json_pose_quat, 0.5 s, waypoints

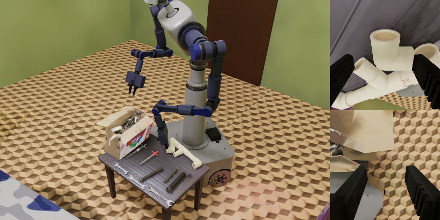R 407 -167 290, 37 26 -89, 58 -81 0, 33. L 247 212 74, -25 7 -97, -28 -96 0, 54. Base. Head 0 75. Camera 676 1684 1408, -22 -79 -56, -96 27 0
{"right": {"position": [0.407, -0.167, 0.290], "rotation": [0.071, -0.927, -0.296, -0.221], "gripper": 0.033}, "left": {"position": [0.247, 0.212, 0.074], "rotation": [0.018, -0.981, 0.142, 0.128], "gripper": 0.054}, "base": [0.000, 0.000, 0.000], "head": [0.000, 1.308]}

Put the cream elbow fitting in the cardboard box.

{"right": {"position": [0.407, -0.168, 0.290], "rotation": [0.071, -0.927, -0.295, -0.220], "gripper": 0.034}, "left": {"position": [0.248, 0.215, 0.028], "rotation": [0.018, -0.982, 0.138, 0.129]}, "head": [0.000, 1.306]}
